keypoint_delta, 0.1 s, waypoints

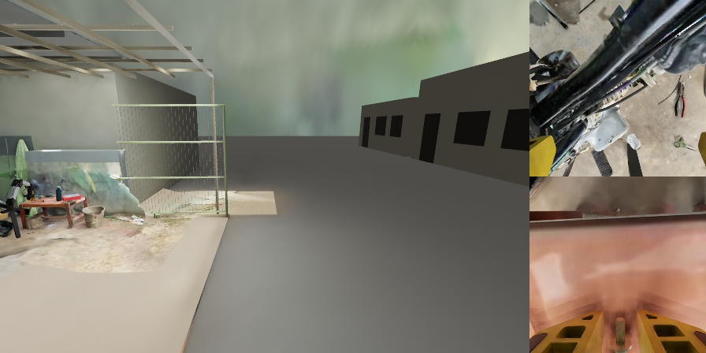R -3575 1160 3556, -10 100 -1, -1 1 100, 21. L -3995 868 2676, -38 90 21, 46 -1 89, 94. Camera 1173, 0 22 98, 100 0 0

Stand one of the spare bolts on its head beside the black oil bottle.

R499456494495502520496493528 L500500500
